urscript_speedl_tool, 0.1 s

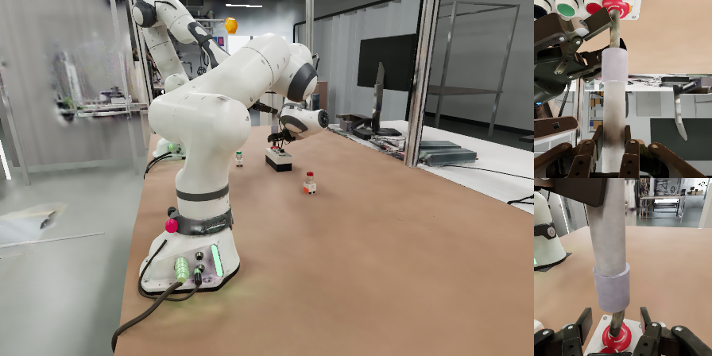R 36 341 1521, -50 38 78, 84 0 54, 61. L 29 210 1521, 91 30 29, -30 0 95, 27. Camera 454, 0 33 94, 100 1 0

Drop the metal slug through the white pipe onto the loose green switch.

speedl(in_tool([-0.005, 0.008, 0.008, -0.03, -0.05, -0.02]), a=5) # right
rq_move(92) # right
speedl(in_tool([0.000, 0.000, 0.000, 0.00, 0.00, 0.00]), a=5) # left
rq_move(254) # left
